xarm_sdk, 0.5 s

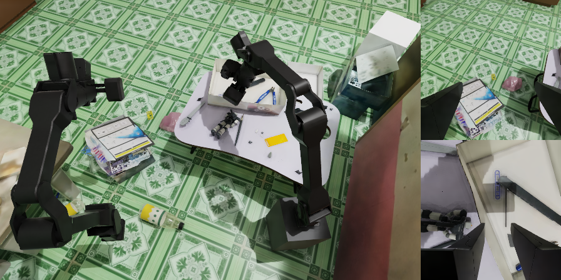R 456 -139 119, 26 12 -96, 79 -59 14, 30. L 357 306 289, 77 -3 -64, -3 -100 1, 86. Camera -177 6 873, 49 -3 -87, -7 -100 -1
right.set_servo_cartesian([456.3, -138.7, 119.4, 171.7, -14.1, 55.4])
right.set_gripper_position(293)
left.set_servo_cartesian([356.7, 306.3, 288.8, 179.0, -50.1, -0.7])
left.set_gripper_position(849)

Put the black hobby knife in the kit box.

right.set_servo_cartesian([407.6, -126.9, 136.7, 176.2, -13.1, 28.6])
right.set_gripper_position(292)
left.set_servo_cartesian([356.8, 306.3, 288.9, 178.9, -50.1, -0.5])
left.set_gripper_position(850)
